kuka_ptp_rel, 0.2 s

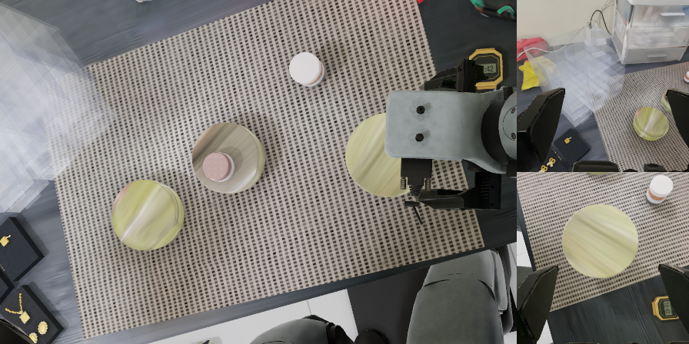R joints 4 -55 -6 -25 12 23 68, 183 -173 105, 19 62 -76, 95 -32 -3, 82. L joints 12 18 80 -41 -23 50 -83, 152 283 225, 90 -34 -27, -35 -94 3, 82. Camera 90 -226 771, 16 30 -94, -24 -91 -33

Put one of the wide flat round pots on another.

R: PTP_REL {A1 0.27, A2 -0.87, A3 1.07, A4 0.48, A5 0.60, A6 -1.35, A7 -0.70}
